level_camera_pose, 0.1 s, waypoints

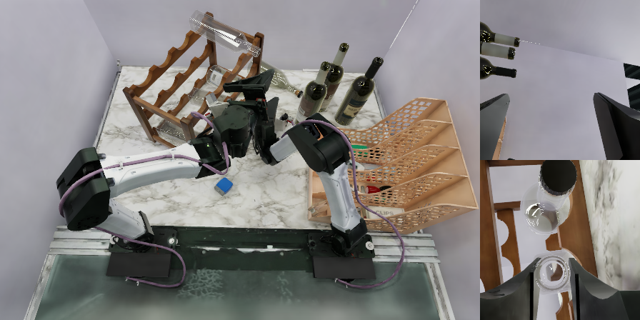R 43 786 634, -8 20 98, 6 98 -19, 29. L 84 491 463, 29 -3 96, -27 -96 5, 87. Camera 843, 2 88 47, 100 -2 0
R511696408492520598506598481029 L521623366529497596473404505087

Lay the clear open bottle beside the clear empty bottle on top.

R523687401494523597514596478000 L521623366528497596473404505087
